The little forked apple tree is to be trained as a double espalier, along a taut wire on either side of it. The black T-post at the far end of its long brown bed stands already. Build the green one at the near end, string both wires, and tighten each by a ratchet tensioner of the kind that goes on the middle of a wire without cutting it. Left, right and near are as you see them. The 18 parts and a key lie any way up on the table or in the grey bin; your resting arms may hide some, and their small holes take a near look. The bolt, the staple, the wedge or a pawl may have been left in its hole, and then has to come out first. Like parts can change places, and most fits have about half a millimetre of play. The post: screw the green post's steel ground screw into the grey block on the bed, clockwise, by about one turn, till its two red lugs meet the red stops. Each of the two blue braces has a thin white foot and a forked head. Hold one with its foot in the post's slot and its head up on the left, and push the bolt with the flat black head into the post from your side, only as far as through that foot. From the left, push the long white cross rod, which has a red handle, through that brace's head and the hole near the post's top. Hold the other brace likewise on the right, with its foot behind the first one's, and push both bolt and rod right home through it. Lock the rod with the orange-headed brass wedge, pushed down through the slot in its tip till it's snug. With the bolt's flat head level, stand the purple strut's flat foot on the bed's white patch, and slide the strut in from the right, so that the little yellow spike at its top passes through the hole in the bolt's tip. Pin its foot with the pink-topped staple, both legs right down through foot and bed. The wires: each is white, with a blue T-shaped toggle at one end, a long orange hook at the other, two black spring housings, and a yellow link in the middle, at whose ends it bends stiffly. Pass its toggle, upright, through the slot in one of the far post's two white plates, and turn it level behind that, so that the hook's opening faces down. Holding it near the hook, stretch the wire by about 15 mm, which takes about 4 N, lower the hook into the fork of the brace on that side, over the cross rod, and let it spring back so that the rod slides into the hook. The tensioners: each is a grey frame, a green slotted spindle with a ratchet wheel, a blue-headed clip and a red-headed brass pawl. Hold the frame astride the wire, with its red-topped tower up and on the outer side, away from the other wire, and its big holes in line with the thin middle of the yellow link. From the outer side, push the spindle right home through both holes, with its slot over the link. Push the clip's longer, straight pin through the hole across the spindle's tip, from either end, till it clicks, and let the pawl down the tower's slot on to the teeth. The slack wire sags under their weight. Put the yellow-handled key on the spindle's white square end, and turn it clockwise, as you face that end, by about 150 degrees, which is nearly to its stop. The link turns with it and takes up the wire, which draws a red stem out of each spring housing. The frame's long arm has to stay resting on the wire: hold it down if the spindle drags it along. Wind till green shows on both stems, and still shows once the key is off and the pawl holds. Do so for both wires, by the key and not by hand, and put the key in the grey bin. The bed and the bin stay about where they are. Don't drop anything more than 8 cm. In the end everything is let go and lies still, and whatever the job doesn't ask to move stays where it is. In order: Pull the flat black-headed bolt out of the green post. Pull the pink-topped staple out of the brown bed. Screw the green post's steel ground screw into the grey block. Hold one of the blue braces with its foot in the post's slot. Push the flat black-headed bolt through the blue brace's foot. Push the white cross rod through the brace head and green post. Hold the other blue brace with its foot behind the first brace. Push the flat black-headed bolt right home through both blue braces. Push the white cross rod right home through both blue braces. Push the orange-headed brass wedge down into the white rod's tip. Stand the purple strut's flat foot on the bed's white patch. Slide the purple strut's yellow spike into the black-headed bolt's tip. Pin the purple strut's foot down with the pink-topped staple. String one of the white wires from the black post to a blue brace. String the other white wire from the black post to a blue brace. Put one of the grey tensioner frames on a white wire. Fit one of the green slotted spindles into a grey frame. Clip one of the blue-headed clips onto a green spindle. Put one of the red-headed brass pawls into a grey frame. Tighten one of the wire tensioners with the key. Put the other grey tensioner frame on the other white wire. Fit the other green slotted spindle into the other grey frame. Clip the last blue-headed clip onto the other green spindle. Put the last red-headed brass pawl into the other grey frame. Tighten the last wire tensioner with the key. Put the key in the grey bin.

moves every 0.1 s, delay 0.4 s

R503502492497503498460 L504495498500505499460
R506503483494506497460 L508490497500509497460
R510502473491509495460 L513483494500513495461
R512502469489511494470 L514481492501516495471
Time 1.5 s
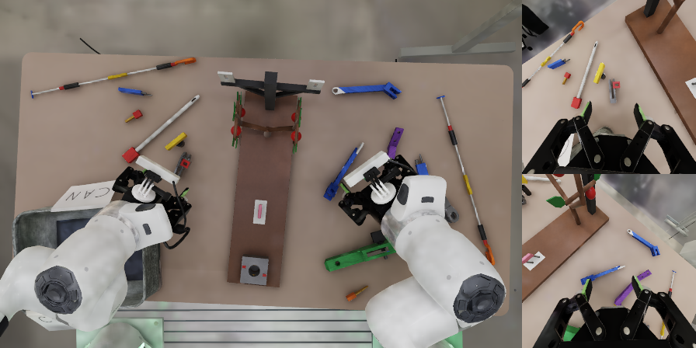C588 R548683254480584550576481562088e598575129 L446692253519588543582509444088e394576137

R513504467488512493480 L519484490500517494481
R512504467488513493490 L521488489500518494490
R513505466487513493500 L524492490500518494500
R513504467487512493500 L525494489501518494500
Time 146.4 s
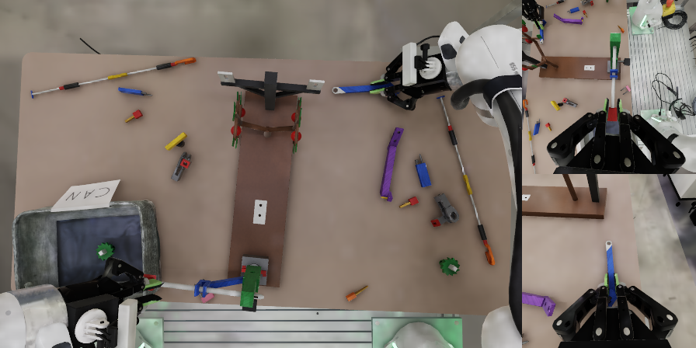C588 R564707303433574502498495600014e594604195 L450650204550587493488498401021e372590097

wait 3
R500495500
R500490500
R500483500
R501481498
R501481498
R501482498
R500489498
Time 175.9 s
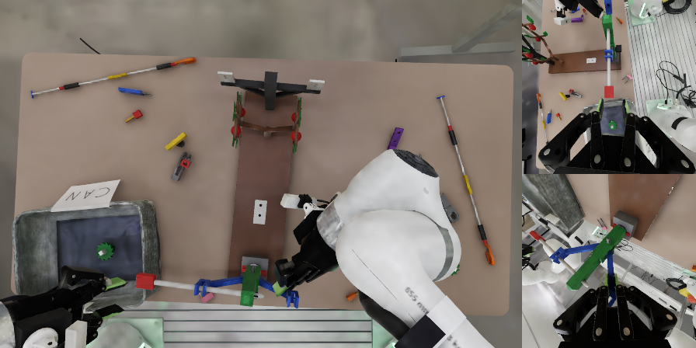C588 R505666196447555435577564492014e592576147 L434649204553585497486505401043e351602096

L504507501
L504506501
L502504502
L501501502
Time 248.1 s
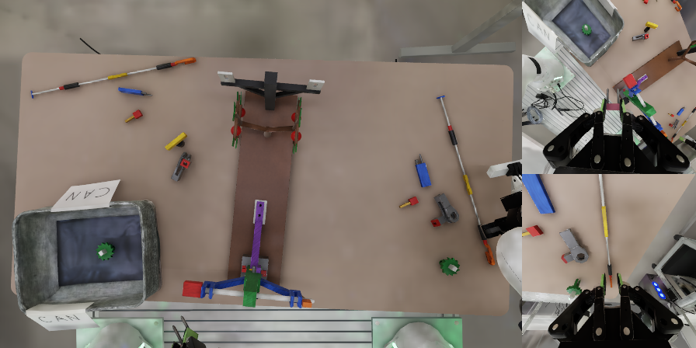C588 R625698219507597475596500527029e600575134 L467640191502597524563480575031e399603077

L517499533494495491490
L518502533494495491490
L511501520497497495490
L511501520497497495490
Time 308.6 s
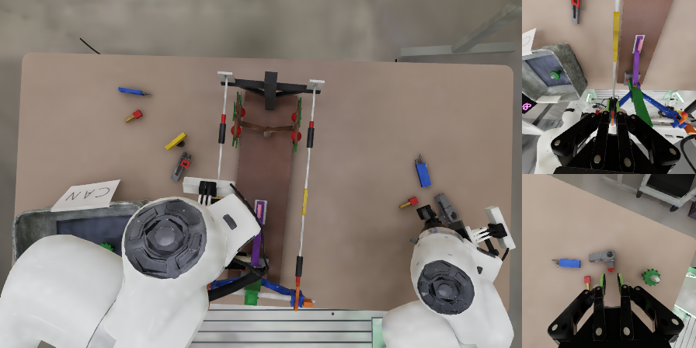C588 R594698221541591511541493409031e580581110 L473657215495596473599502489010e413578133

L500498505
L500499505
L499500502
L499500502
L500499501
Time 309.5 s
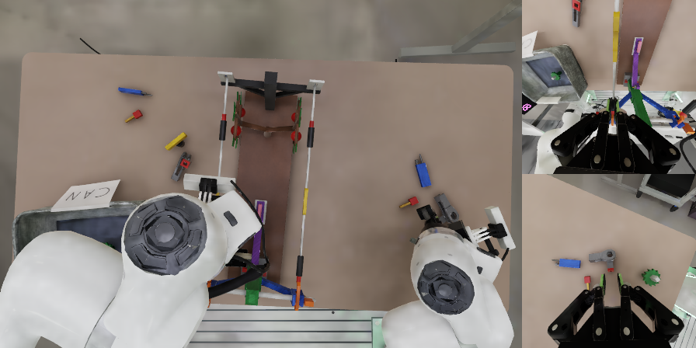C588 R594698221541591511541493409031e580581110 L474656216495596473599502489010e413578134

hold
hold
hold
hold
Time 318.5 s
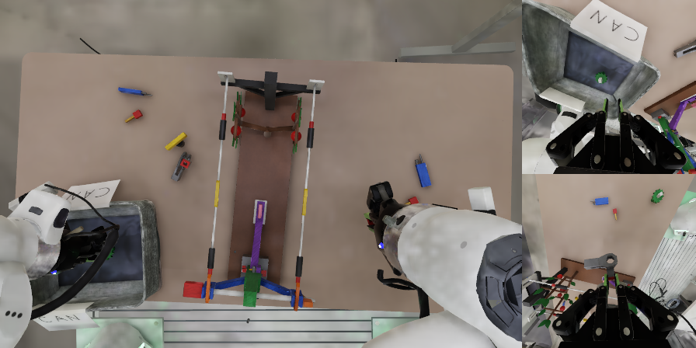C588 R542646231498600502525502403017e585578117 L415675216510597479587502549023e417582115

R472493505498505508490 L494511498500498499500
R463490507498505512490 L487516496499497498500
R479495507499503507490 L491511498
R479498506499503507490 L499506501
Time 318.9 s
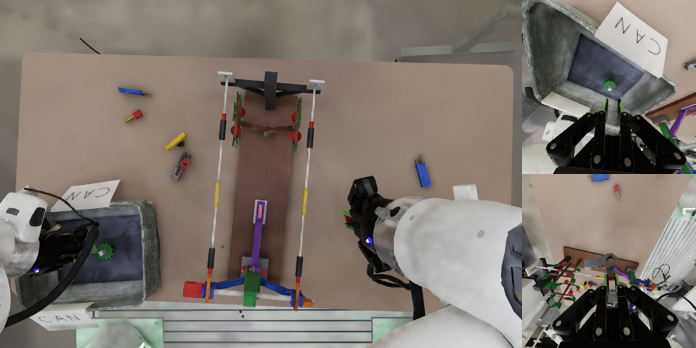C588 R532640233486599501519504402017e586577121 L406680215515597479583499555023e416581117

R471497506498505508490 L504505500
R461496508498505511490 L503509498
R478499507499503506490 L501507499
R479499505499503507490 L501503500
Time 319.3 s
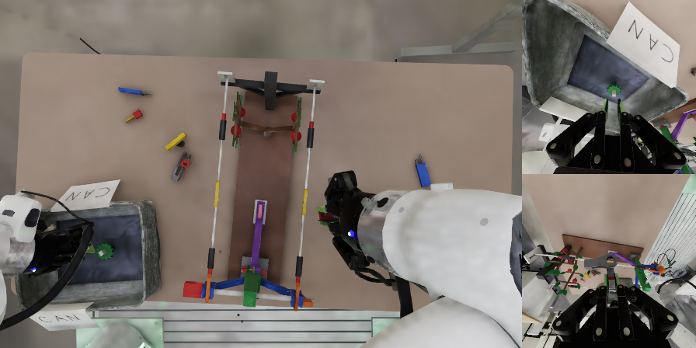C588 R521637235473596500513504401017e586577125 L403684214518596479582497557023e414580118

R472497506498505509490
R461498507498505512490
R477501507499503507490
R478500506499504507490
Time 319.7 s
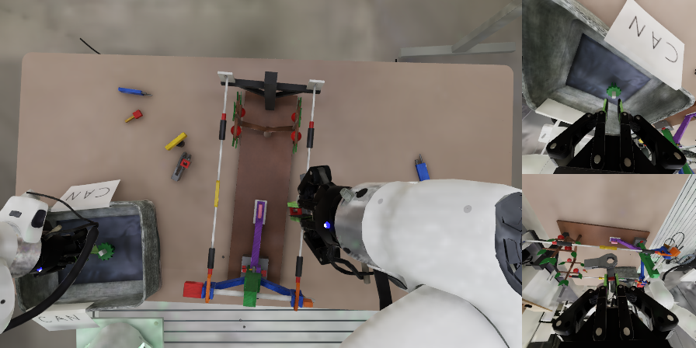C588 R507635237459591500507503400017e586576129 L403687214517596479582498558023e414580118

R472498506498505509490
R461499507498505512490
R478502507499503507490
R479500507499503506490
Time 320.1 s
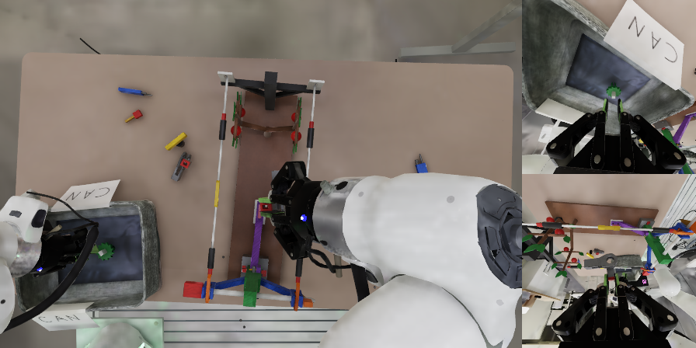C588 R498635239450587501502502400017e587576132 L403687214517596479582498557023e414580118

R475498506499504508490
R469500506499504509490
R481503506499503506490
R488503505499502504490
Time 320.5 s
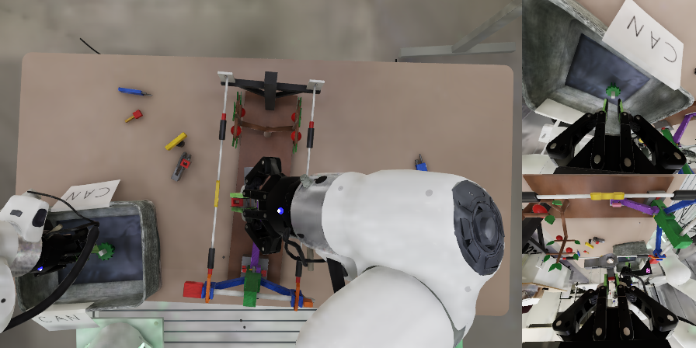C588 R487634241440580503497501400017e586576136 L403687214517596479582498557023e414580118

R488504504499502504490
R487506504499502503490
R489506504500502502490
R492503504500501502490
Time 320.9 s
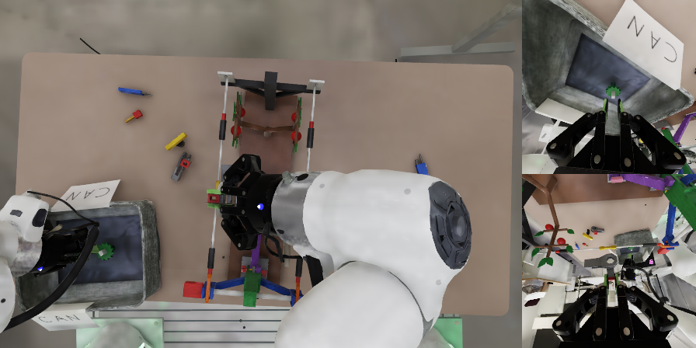C588 R477634243432573504492499400017e586576140 L403687214517596479582498557023e414580118

R495505503
R498508503
R500509502
R499507501
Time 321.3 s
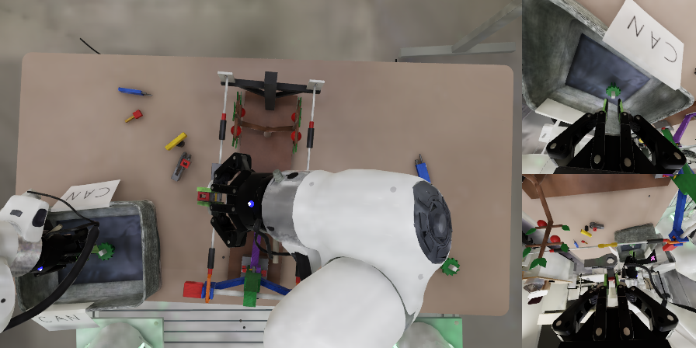C588 R473636243430571505491498400017e586577142 L403687214517596479582498557023e414580118

R499503502
R499501503
R499500503
R499501502
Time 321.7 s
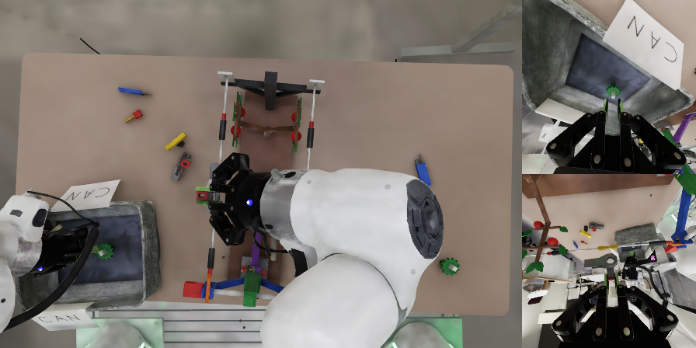C588 R473639243430571505491498400017e586577143 L403687214517596479582498557023e414580118

R499501502
R500501502
R500501502
hold
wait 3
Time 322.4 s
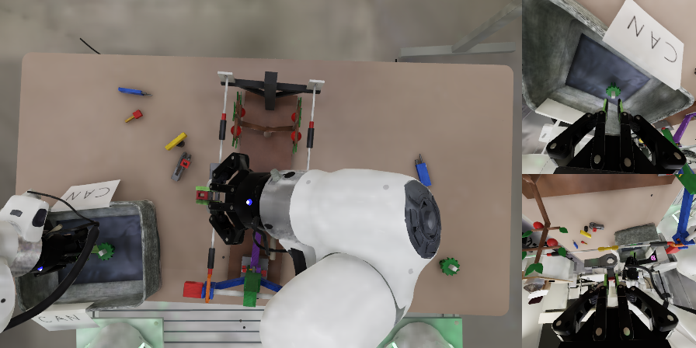C588 R473639244429571505491498400017e586577143 L403687214517596479582498557023e414580118

L502507499500501501500
L504515497501502502500
L504522496
L504524496
L503516498
L502511499
L501504500501500500476
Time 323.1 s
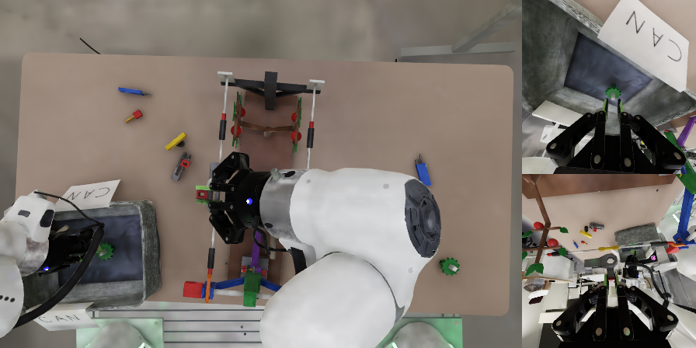C588 R473639244429571505491498400017e586577144 L404692213515597478583500556023e414580119

L501502500501500500476
L501501500500500500479
L501501500500500500489
L500501500500500500490
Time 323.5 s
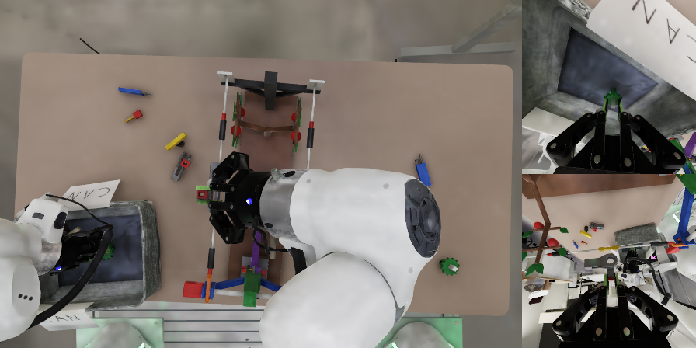C588 R473639244429571505491498400017e586577144 L405696212515597479583499556016e413580120

L500501500500500500490
L500501500500500500490
hold
hold
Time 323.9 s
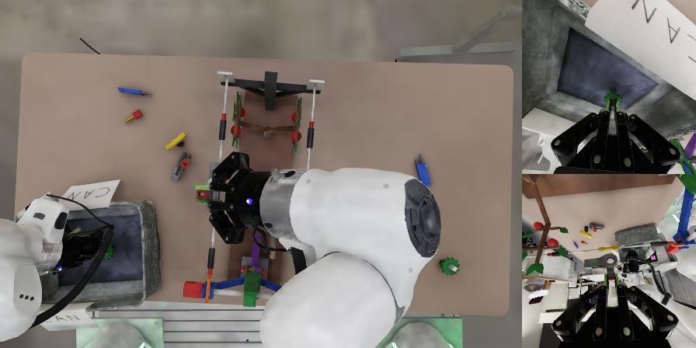C588 R473639244429571505491498400017e586577144 L405696212515597479583499556010e413580120

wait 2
L500496500
L500491500
L500484500
L500479499
L499478499
L498479499
L498487499
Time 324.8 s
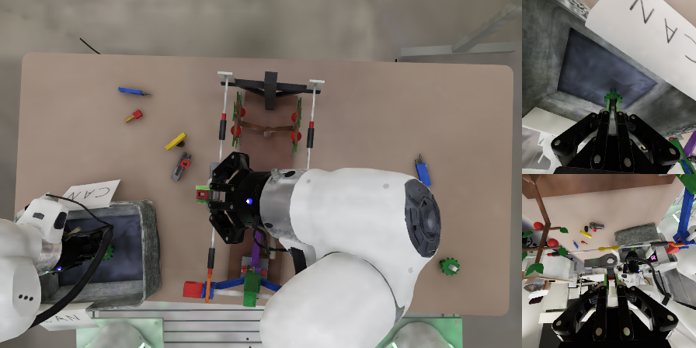C588 R473639244429571505491498400017e586577144 L405694212515597479583499556010e414580118

L498495499
L498499499
L498499500
L499498500
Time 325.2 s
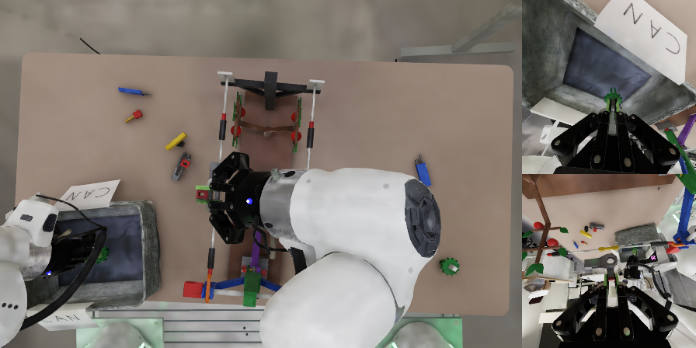C588 R473639244429571505491498400017e586577144 L406687212515597479583499556010e415581115

L499498500
L499498500
hold
hold
hold
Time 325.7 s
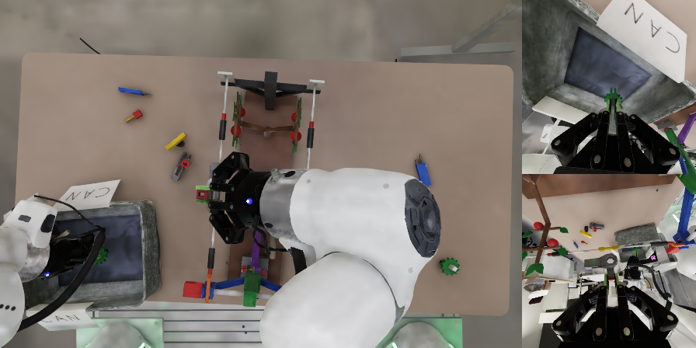C588 R473639244429571505491498400017e586577144 L405687212515597479583499556010e415581115

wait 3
L503495502502502495490
L507489504503503491490
L511482506504504486490
L512479507504505485490
L515478509504506483490
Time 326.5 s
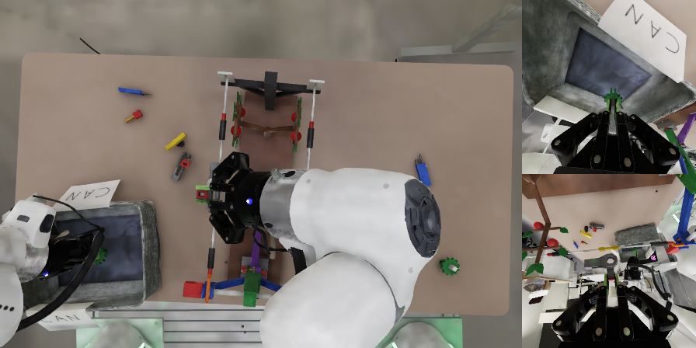C588 R473639244429571505491498400017e586577144 L405686212516596479584498555010e414581115

L515479510504506483490
L517481512504506482490
L517482513505506482490
L518485515505505482490
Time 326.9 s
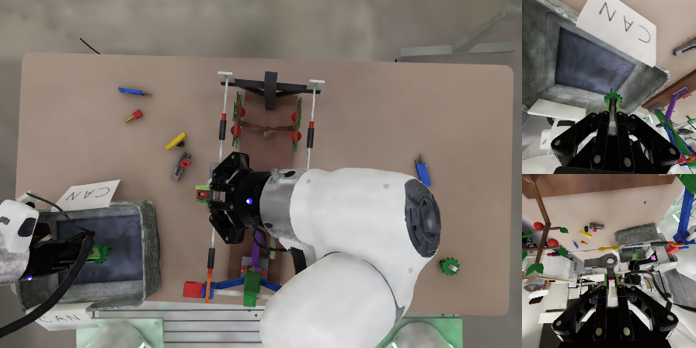C588 R473639244429571505491498400017e586577144 L410677214535592482585477548010e411580115

L519486517504505483490
L520488518504506483490
L520489518505506483490
L519491519505506482490
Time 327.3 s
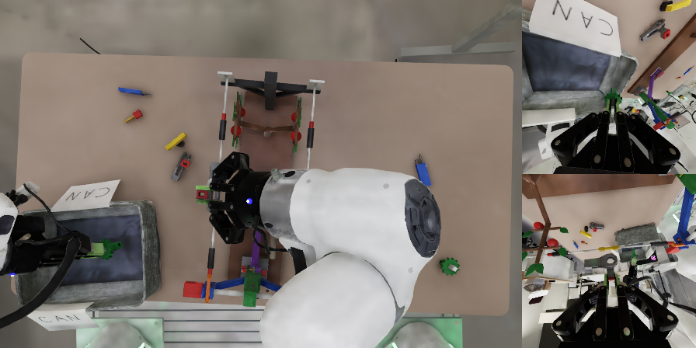C588 R473639244429571505491498400017e586577144 L418670219557581484579453539010e406578120

L520492518505506482490
L520493520504506483490
L520494520504505483490
L520494520505506483490
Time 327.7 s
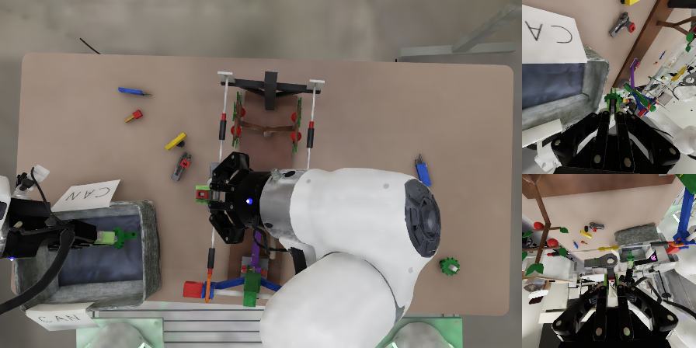C588 R473639244429571505491498400017e586577144 L427665226575563482565429527010e400576131

L519494520505506482490
L520494520505506483490
L520494520505505483490
L520494520504505483490
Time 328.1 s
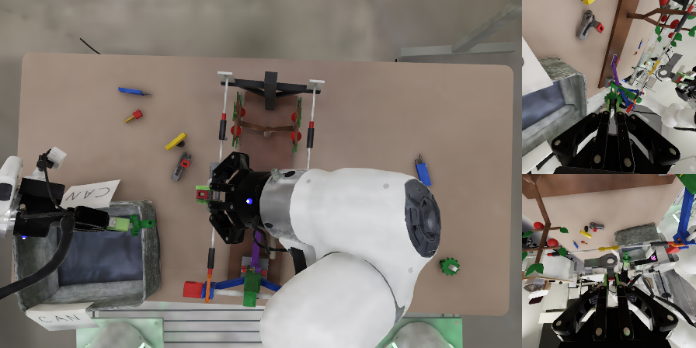C588 R473639244429571505491498400017e586577144 L435662232586546478550416519010e396576143

L520494520504505482490
L520495519505506482490
L519496517505505484490
L512497512503503490490
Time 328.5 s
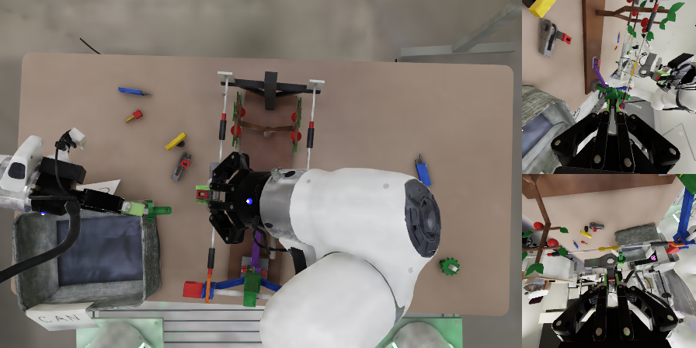C588 R473639244429571505491498400017e586577144 L445659240593522471525404509010e392579160

L510498509502502494490
L510497506502502495490
L512498507501501494490
L509500506501501495490
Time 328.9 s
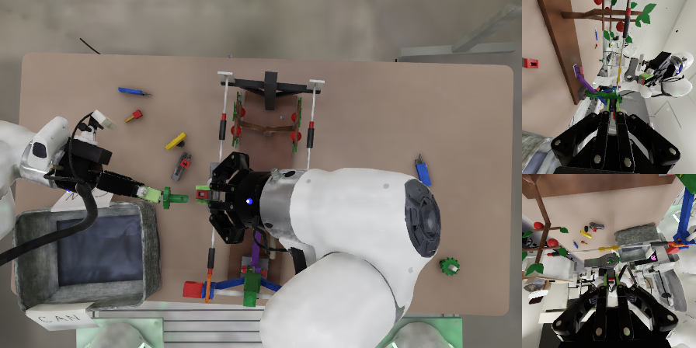C588 R473639244429571505491498400017e586577144 L452658245594506466508400504010e390583172

L505500505501500496490
L506499503
L508500502
L509501501
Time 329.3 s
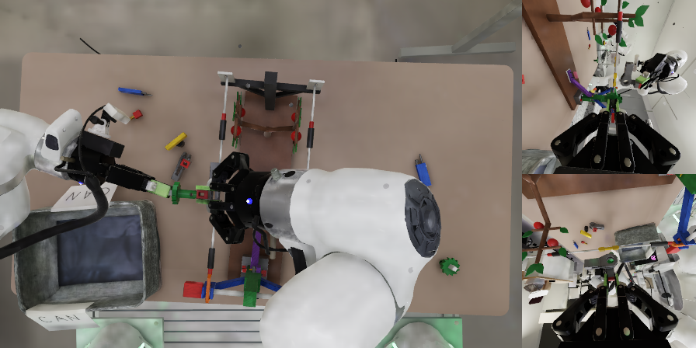C588 R473639244429571505491498400017e586577144 L456657246593500464501400502010e390586176

L507501502
L503501502
L501501502
hold
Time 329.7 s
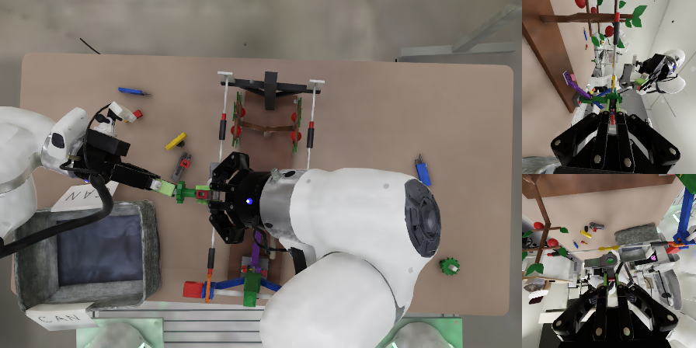C588 R473639244429571505491498400017e586577144 L458657246593499463500400502010e390586177

hold
hold
hold
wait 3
R499503500
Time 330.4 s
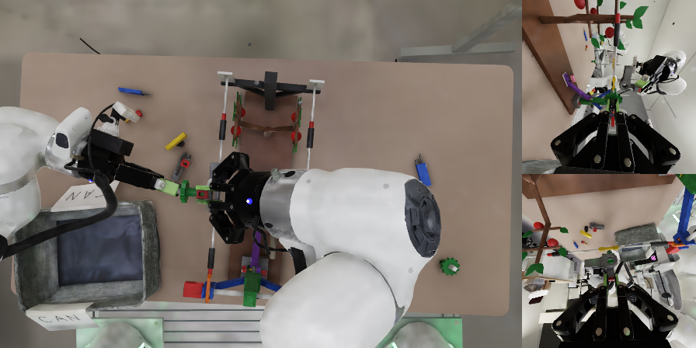C588 R473639244429571505491498400017e586577144 L459657247593499464500400502010e390586177

R499506500500500499490
R498508500
R498508501500500498490
R500505500
R501503500
R502500500
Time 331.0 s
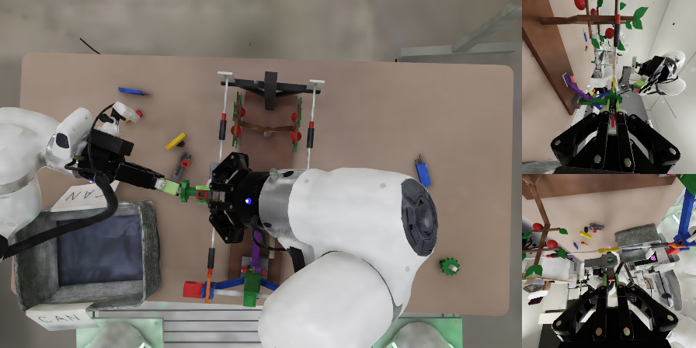C588 R473641244430571505491498400017e586577144 L459657247593499464499400501010e390586177

R503501500
R502501499
R500501499
R498500499
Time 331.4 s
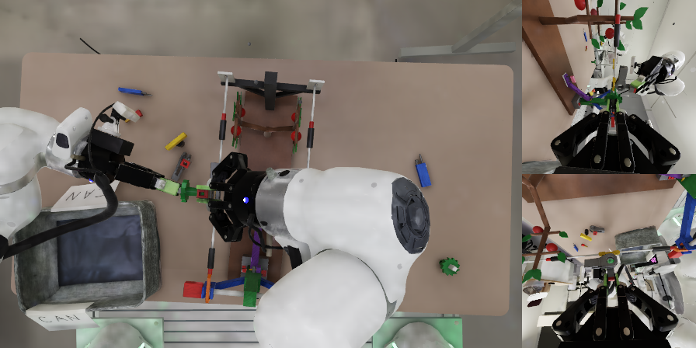C588 R473643244431572505491498400017e586577145 L459657247593499464499400501010e390586177

R498501499
hold
R501502500
R502502500
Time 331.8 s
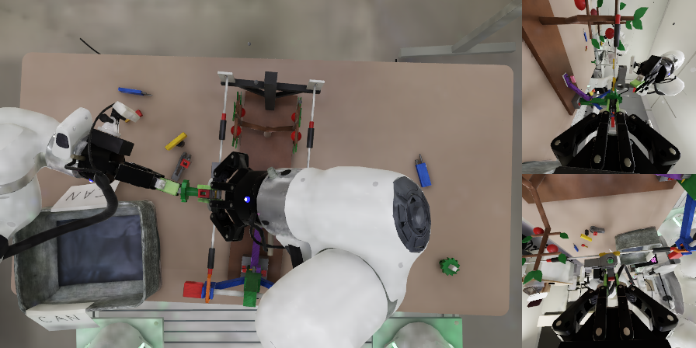C588 R473643244431572505491498400017e586577145 L459657247593499464499400501010e390586177

R503502500
R501502500
R500502499
hold
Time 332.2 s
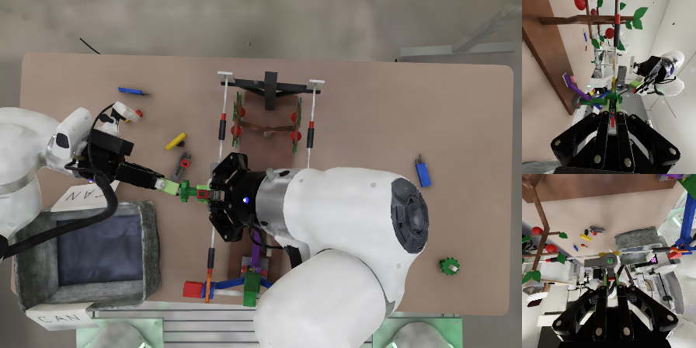C588 R473643244431572505491498400017e585577145 L459657247593499464499400501010e390586177

hold
hold
hold
R499501500500501499490
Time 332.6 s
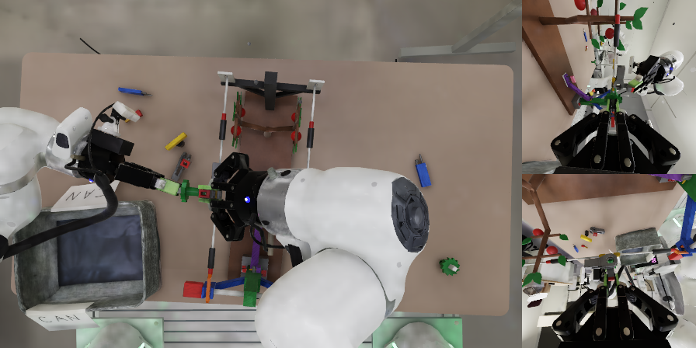C588 R473644244431572505491498400017e586577145 L459657247593499464499400501010e390586177

R498501500
R498501500500500497490
R497501501499500497490
R499501501
R501501501
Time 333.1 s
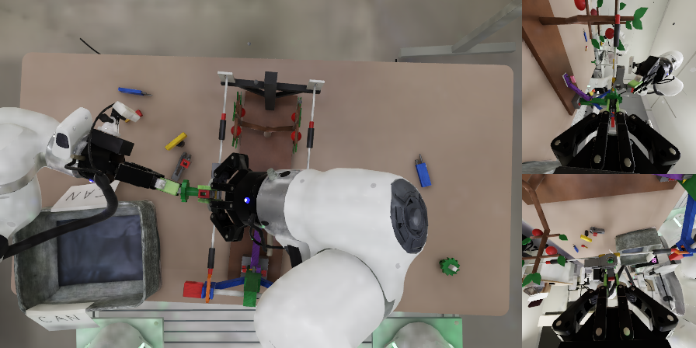C588 R473644244432573505490498400017e585577146 L459657247593499464499400501010e390586177

R503501500
R504501500
R502501499
R500500499
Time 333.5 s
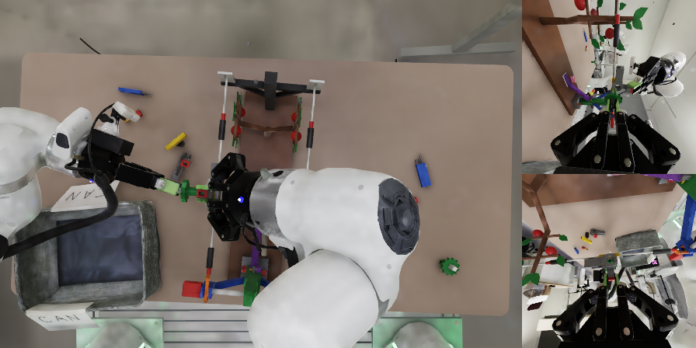C588 R472645244434575505490498401017e585577147 L459657247593499464499400501010e390586177

R498501499
R498501500
R499502500
R501503501
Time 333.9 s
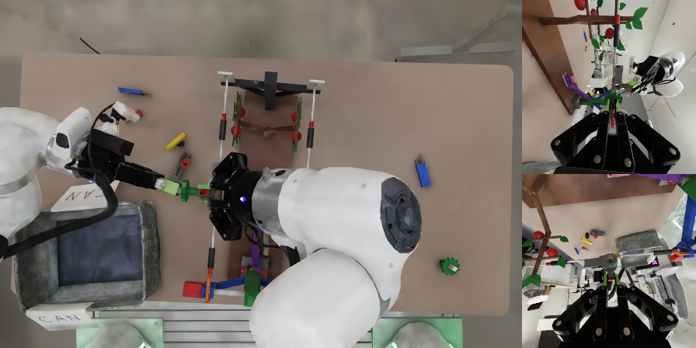C588 R473645244433574505490498401017e585577147 L459657247593499464499400501010e390586177

R501502500
hold
hold
hold
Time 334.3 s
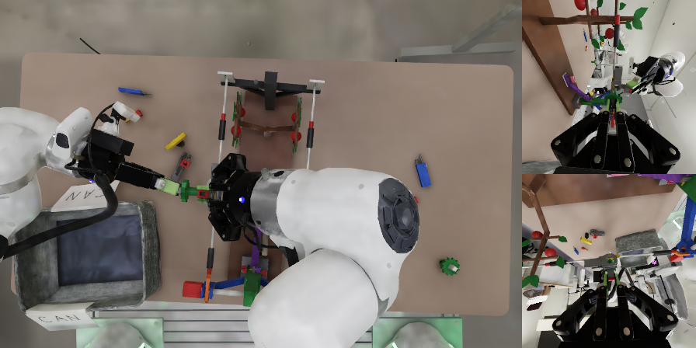C588 R472646244434575505490497401017e585577147 L459657247593499464499400501010e390586177

R500502500501500501490 L501501500
R501505500 L503502500501501500490
R501507500501501502490 L505503500
R501506499 L505504500
R500503499 L502503499
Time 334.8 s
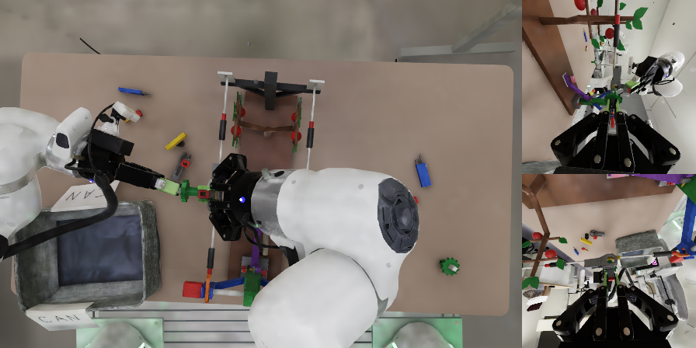C588 R472646244433574505490498400017e585577147 L459657247593499464499400501010e390586177

L500502499
hold
hold
hold
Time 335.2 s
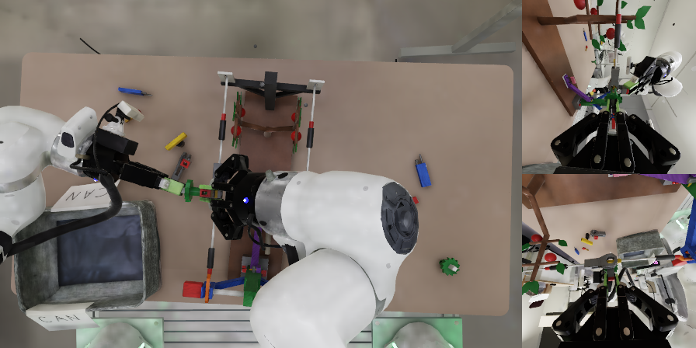C588 R473649244432573506490499401017e585577147 L461658247593499463499400501010e390587178

hold
L501501499500501498490
L503501499501501497490
L505501499
L506499501
L506498500
L506499500
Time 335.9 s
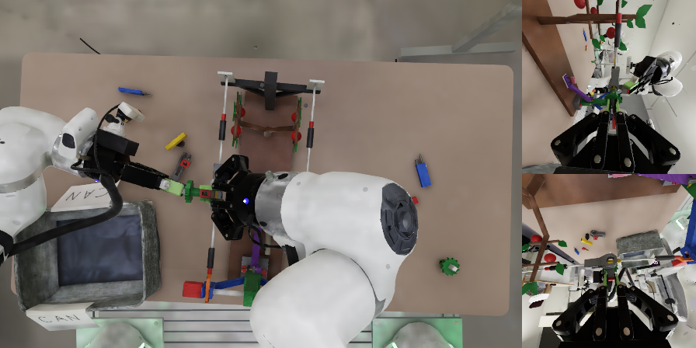C588 R473648244432573506490499401017e585577146 L461659246593497462497400500010e390587179

L504499500
L502500500
hold
hold
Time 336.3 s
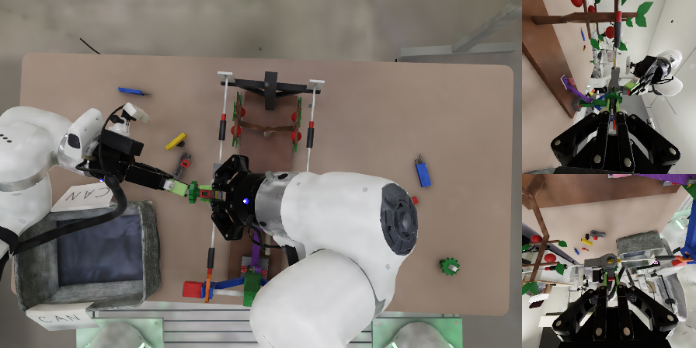C588 R473649244432573506490499401017e585577146 L463658246592497462496400500010e391588179

L503500500
L505500500
L506500499
L505500499
L503500500
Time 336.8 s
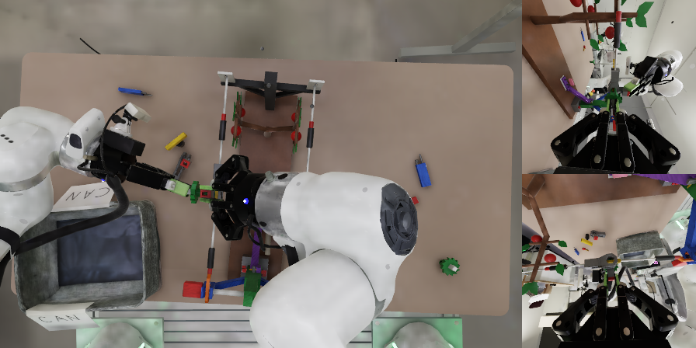C588 R473649244432573506490499401017e585577146 L463658246593497462496400500010e391587179

hold
hold
hold
L504500500
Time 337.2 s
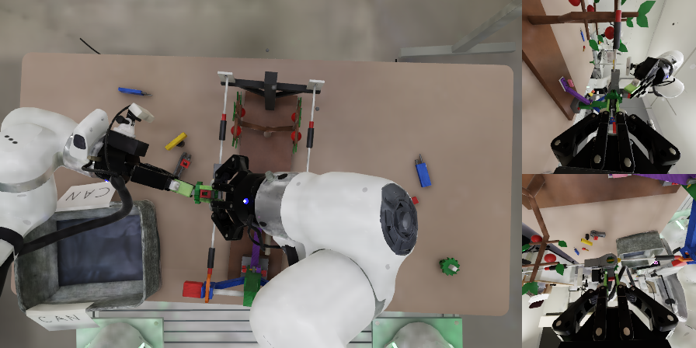C588 R473649244432573506490499401017e585577146 L465658246593497462496400500010e391587179

L505500500
L506500500
L505500500
L503500500
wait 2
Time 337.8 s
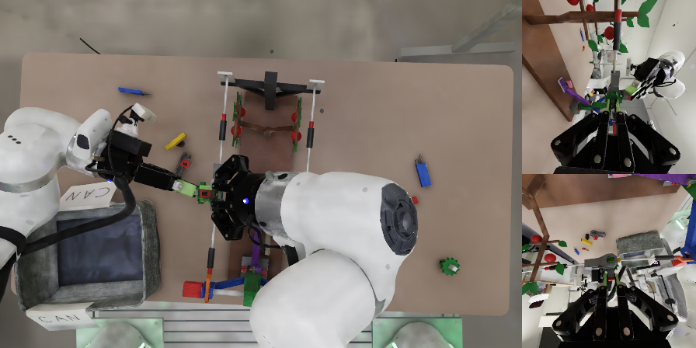C588 R473649244432573506490499401017e585577146 L467658246592497462496400500010e392587179

hold
R500500500500500500514
R500500500500500500513
R500500500500500500513
